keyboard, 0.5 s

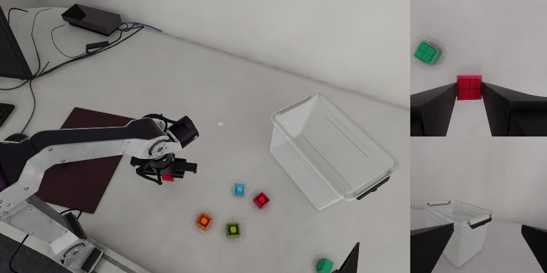R 323 507 71, 43 1 90, 90 -12 -42, 89. L -103 652 311, 0 98 18, 99 2 -11, 31. Camera 729, 0 83 56, 100 0 0

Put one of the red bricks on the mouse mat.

L> a108 r3 w87 q6 x31
